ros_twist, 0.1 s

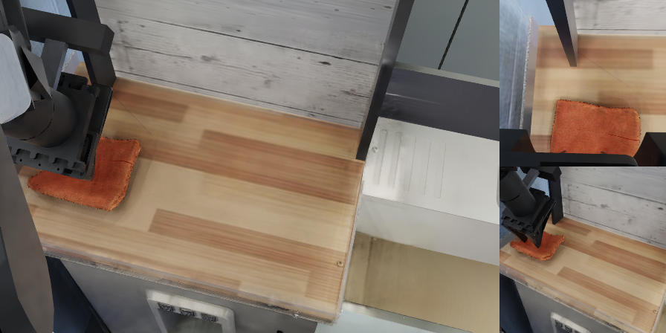R 278 161 27, 44 3 -90, 1 -100 -3, 39. Camera -8 -124 610, 50 13 -85, 26 -97 0

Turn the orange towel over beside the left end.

twist: {linear: {x: -0.002, y: 0.028, z: -0.009}, angular: {x: 0.20, y: 0.00, z: -0.02}}
gripper: {position: 0.028}
